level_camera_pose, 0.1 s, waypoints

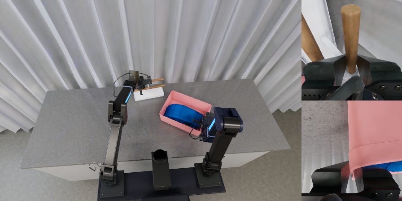R 355 1003 494, 26 68 69, -88 -13 46, 3. L -70 928 798, 35 66 66, -15 -66 74, 16. Camera 1085, -1 83 56, 100 2 0
R589751374526568569412487546003 L483732449535566566485434574016

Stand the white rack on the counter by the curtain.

R589751374526567569412487546000 L486742448541568561488437577000
